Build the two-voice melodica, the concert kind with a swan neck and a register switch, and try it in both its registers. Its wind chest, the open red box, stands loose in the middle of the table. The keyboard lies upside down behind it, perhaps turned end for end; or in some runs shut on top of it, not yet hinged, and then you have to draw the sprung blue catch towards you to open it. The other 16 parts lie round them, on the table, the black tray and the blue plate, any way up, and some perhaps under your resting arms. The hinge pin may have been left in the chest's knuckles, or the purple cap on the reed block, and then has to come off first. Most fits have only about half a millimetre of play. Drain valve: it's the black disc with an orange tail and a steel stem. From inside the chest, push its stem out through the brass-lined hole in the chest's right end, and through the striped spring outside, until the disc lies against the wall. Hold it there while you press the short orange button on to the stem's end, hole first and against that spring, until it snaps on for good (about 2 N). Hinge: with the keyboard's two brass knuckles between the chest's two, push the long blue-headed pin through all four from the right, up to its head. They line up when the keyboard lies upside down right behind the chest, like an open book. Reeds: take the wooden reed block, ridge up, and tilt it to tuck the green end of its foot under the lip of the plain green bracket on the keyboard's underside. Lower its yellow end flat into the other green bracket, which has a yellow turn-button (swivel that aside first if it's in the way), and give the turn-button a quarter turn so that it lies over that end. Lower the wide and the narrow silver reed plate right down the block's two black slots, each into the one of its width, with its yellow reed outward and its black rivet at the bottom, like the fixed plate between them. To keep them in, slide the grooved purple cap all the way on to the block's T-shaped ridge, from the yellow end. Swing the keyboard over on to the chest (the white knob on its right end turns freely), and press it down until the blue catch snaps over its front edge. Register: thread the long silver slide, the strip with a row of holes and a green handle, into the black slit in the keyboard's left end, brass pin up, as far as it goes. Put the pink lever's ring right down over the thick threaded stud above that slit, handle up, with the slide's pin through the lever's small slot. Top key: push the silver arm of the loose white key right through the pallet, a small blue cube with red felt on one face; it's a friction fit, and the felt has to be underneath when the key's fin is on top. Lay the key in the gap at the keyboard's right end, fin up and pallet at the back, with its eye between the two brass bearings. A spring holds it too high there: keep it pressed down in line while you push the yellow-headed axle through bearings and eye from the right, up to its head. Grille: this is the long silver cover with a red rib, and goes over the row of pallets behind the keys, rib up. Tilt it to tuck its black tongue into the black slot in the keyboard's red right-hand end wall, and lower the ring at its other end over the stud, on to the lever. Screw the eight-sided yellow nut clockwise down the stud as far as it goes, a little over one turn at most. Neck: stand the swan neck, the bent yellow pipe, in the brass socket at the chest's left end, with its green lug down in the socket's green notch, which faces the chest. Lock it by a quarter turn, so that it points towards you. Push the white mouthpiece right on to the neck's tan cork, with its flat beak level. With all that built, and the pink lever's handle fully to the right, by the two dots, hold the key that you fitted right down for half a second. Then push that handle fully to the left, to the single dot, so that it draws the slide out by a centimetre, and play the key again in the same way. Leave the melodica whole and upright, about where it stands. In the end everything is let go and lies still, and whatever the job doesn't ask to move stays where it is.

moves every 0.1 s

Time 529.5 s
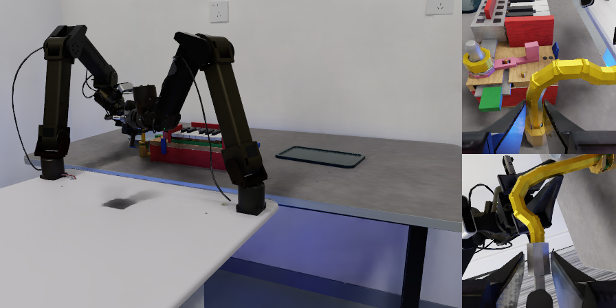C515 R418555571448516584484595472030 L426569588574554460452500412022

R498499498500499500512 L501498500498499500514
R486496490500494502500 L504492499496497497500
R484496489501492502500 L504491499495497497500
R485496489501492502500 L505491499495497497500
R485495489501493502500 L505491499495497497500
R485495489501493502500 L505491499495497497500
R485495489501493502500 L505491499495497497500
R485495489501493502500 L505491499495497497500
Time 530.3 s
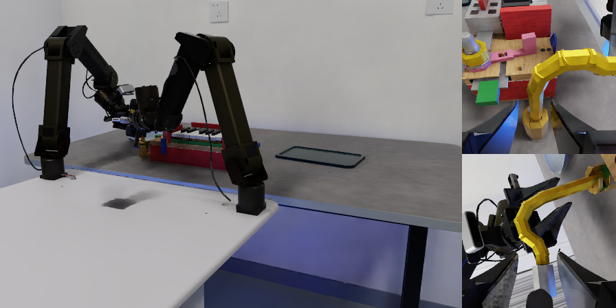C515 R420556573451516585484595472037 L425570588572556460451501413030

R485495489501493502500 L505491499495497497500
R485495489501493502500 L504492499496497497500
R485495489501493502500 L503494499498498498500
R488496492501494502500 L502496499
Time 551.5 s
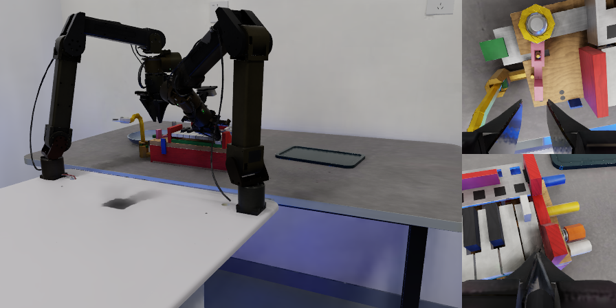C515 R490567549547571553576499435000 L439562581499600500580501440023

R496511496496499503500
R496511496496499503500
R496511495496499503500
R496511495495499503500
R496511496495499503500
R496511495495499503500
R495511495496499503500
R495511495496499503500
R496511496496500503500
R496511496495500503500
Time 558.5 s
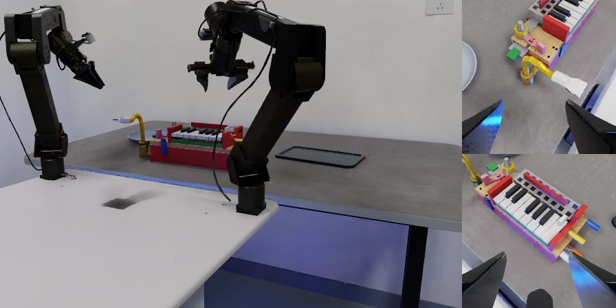C515 R489529529483571568597500525059 L399533576565575513520500402060

R498498501
R499498501
R499498501
R499498501
R499498501
R499499501
R498499501
R498499501
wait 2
R506507506497494496460 L508505501493498503460
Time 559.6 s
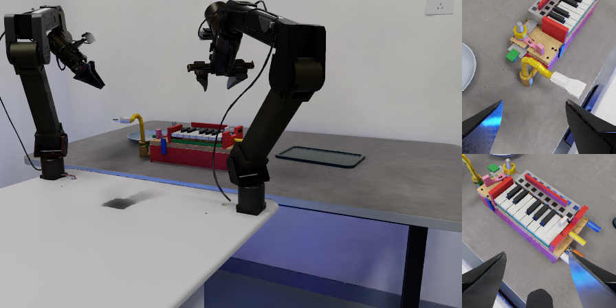C515 R489529530482572568597499526052 L400533576565575512519499402053

R513515512493489491460 L516509501486495507460
R515520515490484489460 L518513504483492510473
R516522514490482490473 L518513506483489512491
R517523514490480492488 L518514506484488513500
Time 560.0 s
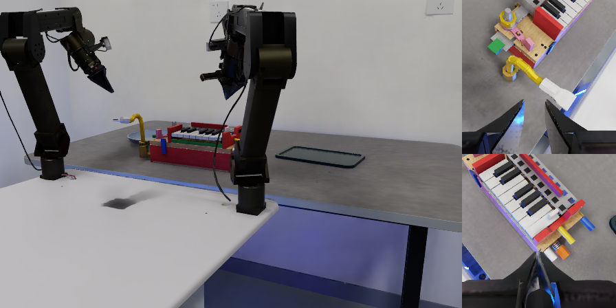C515 R496537536482582555591492541000 L408537575556583498527480406019

R517523515490479494500 L519514506485488514500
R517524515491479497500 L519513506488487515500
R517524515492479499500 L519513506490487515500
R510516509494484500500 L512508506494490510500
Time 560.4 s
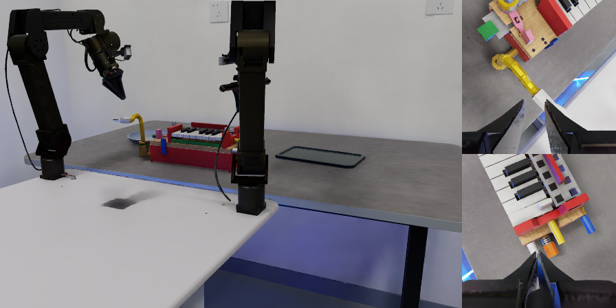C515 R504546543475589539579495561000 L415542576541590488542469414019

R510516509496485502500 L512509507496490510500
R513518513496484505500 L515510507496489512500
R512518512496486505500 L514509507497490511500
R511518511498485507500 L514509507499490512500
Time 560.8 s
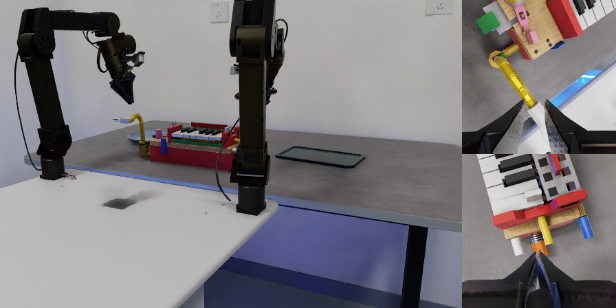C515 R510553548466589530568501573000 L421546576531594485554470422019

R514519513500485509500 L517510507500489513500
R513519512500487509500 L515510507500489511500
R511518513503487511500 L516510508502488511500
R512519515505488513500 L518511507503488512500
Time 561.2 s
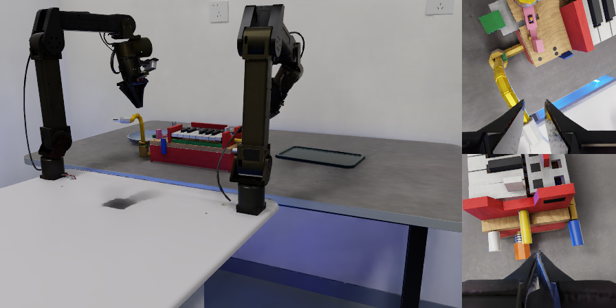C515 R517561555453584526556506583000 L427550577518597486567478429019

R512518513505490512500 L516511507503489511500
R512517514508491512500 L517511508505487511500
R512516515510493513500 L519511509507487511500
R510515513508494512500 L517511509507488509500
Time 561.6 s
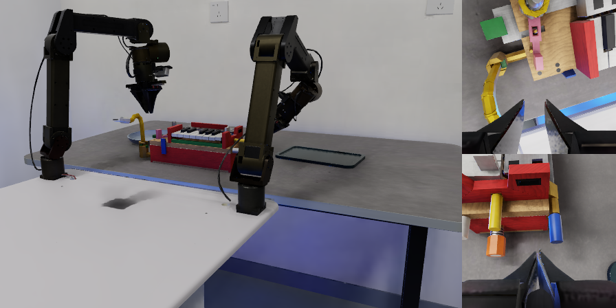C515 R525569561440575528547504588000 L434554578506599491578489438019

R506512511508496509500 L514511508507490507500
R502510508507497508500 L512511508507491506500
R501510507506498507500 L510511509507492505500
R500508506505499507500 L508508508506494503500
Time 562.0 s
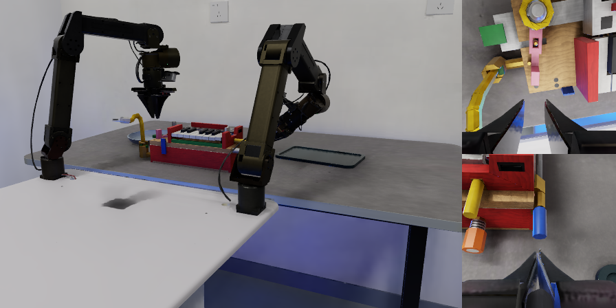C515 R527574564434568533544499590000 L438558578500600496584497446019

R497506504503500505500 L505508507505496502500
R495505502500500504500 L502508506504498501500
R494505501499500503500 L501509506503499501500
R492506500499500504500 L501509506503499501500
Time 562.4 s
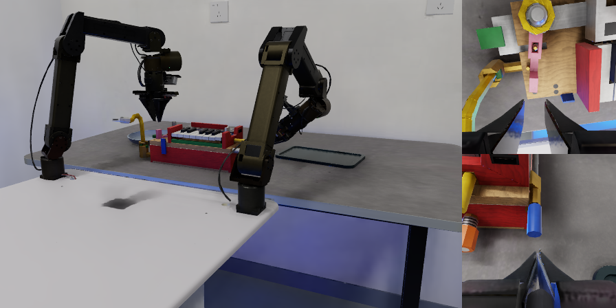C515 R527576565434567534544497590000 L439561579500600497585498448019

R492507500499500504500 L501509506503499501500
R493506500499501504500 L501508506503499501500
R494503500498501504500 L501505506503500501500
R496500500498501504500 L501503506503500501500
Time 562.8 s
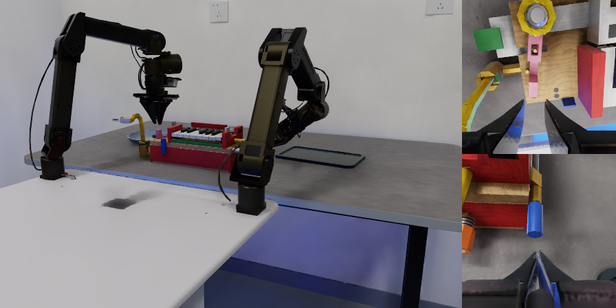C515 R526578566434566535544497590000 L439563579500600497585498448019

R496499499498500503500 L500502505503500501500
R495500498498500504500 L500502505503500501500
R495500497498500504500 L500501506503499501500
R495501497498500504500 L500501506503499501500
R495500497498500504500 L500501505503500501500
R495500497498500504500 L500501505503500501500
R495500497498500504500 L500501506503500501500
R495500497498500504500 L500501506503500501500
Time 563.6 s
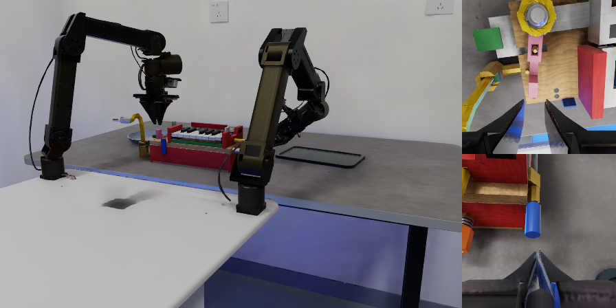C515 R526578566433566534544497590000 L439563579500600497585498448019

R495499497498500503500 L500501505503500501500
R497499498 L500501505503500501500
R498500499 L500501505503500501500
L500501505503500501500
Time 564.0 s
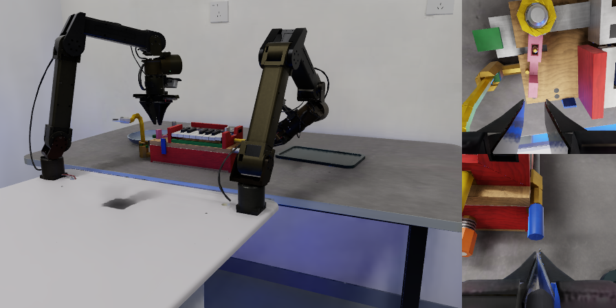C515 R525578566432565534544499590000 L439563579500600497585499448019

L500501506503500501500
L500500504
L500500502
L500500502
L500500502
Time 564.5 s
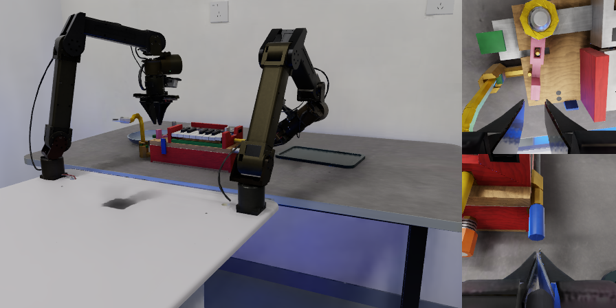C515 R525578566432565534544499590000 L439563580500600499585500448019

L500500502
hold
hold
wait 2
R497500501 L502508500
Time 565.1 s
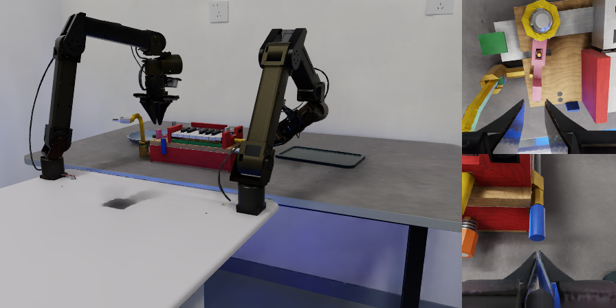C515 R525578566432565533544500590000 L439563580499600499585500448019

R495500502 L502516500
R494499503 L502519500
R495498504 L502516500
R496497504502500500500 L504511499
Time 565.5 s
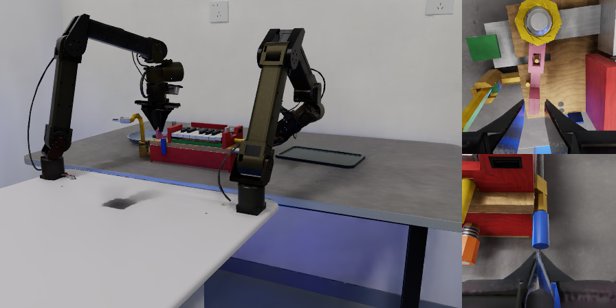C515 R522579566431565532543501590000 L440569580499600499585500447019

R497497503 L505508498
R498497502502500501500 L507505497
R498496503 L508503496
R497496503 L509501495
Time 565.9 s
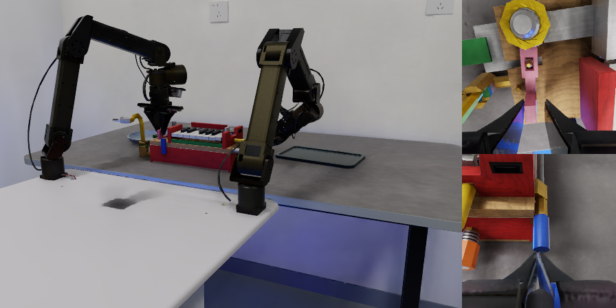C515 R521579566430564533544501590000 L442571579498600500585501447019

R497496503502500501500 L509500495
R497496503 L507500496
R495496504503499501500 L506500496
R494495504503499502500 L506500496
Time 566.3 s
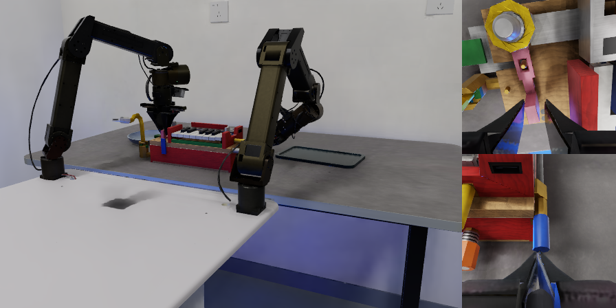C515 R521579566431564533544501590000 L445571578499600500585501447019

R493494504503498502500 L506500496
R492494504503498502500 L505500496
R492494505503498502500 L503500497
R492494505503498503500 L502500498
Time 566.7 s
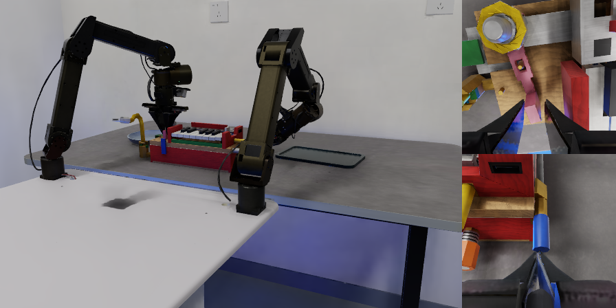C515 R521579566431564533544501590000 L446571577498600501585502447019

R492494505504499503500 L502500498
R492494504504499503500 L502500498
R492493504504498503500 L502500498
R492493505503498503500 L502500498
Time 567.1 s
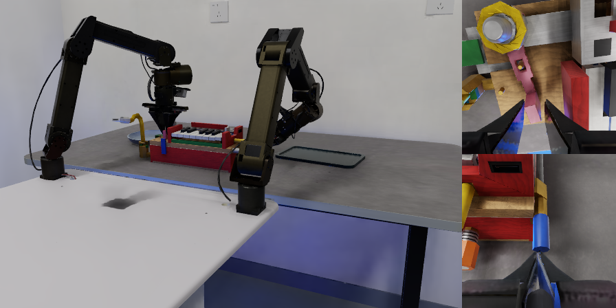C515 R521579566431564533544501590000 L446571577498600500585502447019

R492493504503498503500 L502500498
R492493504504498503500 L502500498
R492493504504499503500 L501500498
R492493504504499503500 L501500498
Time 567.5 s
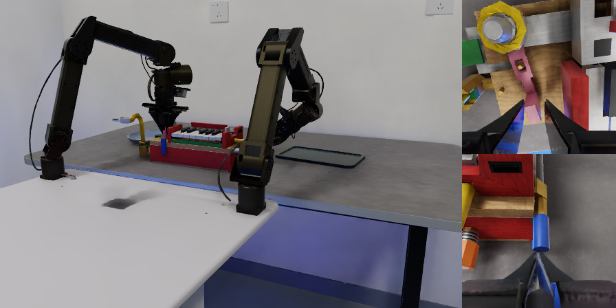C515 R521579566431565533544501590000 L446571577498600500585502447019

R492493505503499503500 L501500498
R492493504503498504500 L501500498
R492494504503498504500 L501500498
R492493504503498503500 L501500498
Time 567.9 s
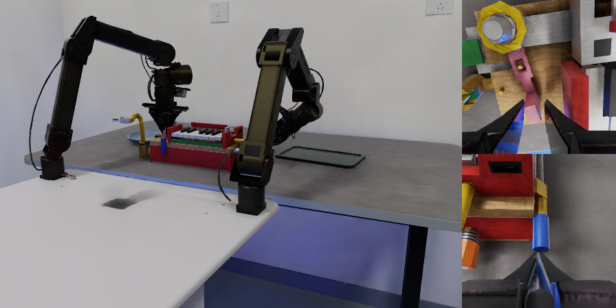C515 R521579566431565533544501590000 L446571577498600500585502448019

R492493504504499503500 L501500498
R492493504504499503500 L501500498
R492493504503499504500 L501500498
R492493504503498504500 L501500498
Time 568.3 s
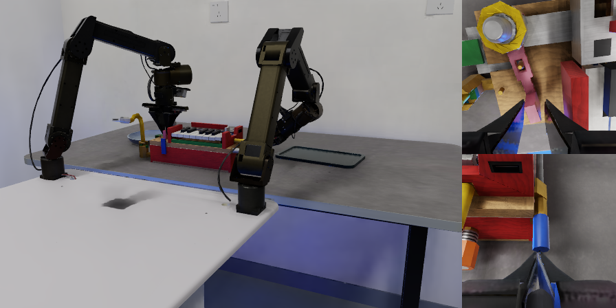C515 R521579566431565533544501590000 L446571577498600501585502448019

R492493504503498504500 L501500498
R492493504503498503500 L501500498
R492493504503499503500 L501500498
R492493504504499503500 L501500498
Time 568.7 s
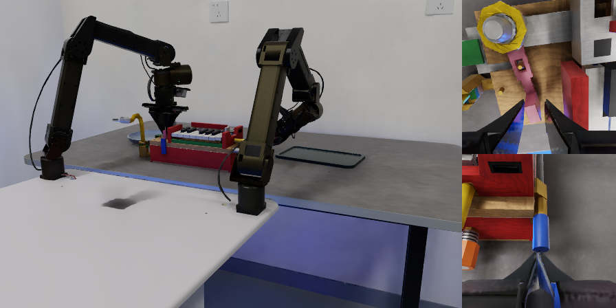C515 R521579566431565533544501590000 L446571577498600501585502448019

R497496503503499502500 L500500499
R502498501502500500500 L499500500
R508491498
R513484496501500499500
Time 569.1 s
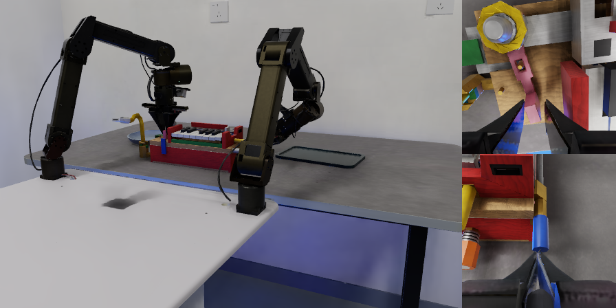C515 R523577566431564533544501590000 L446571577499600500585501448019

R510476493495502497500
R503471491489503496500
R496472491484505494500
R492477490481507493500
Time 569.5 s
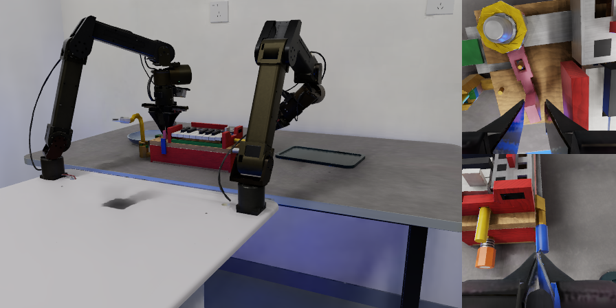C515 R523566565435571528548510587000 L446571577499600500585501448019

R491482490480509491500
R492484491481510490500
R493487492482511489500
R493488492483512489500
